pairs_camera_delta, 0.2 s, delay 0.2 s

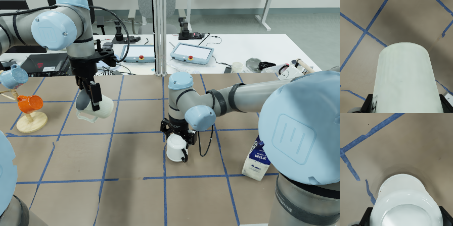R 33 122 882, 0 72 70, 88 33 -34, 85. L -263 -30 724, -6 82 57, 63 47 -62, 82. Camera 773, 1 -72 -69

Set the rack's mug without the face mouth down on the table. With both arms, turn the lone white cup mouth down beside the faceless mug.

R: position x=+0 y=+11 z=+11 rotation rx=+0.0 ry=-0.3 rz=-0.3 grip=+3 | L: position x=+0 y=+0 z=+0 grip=-41
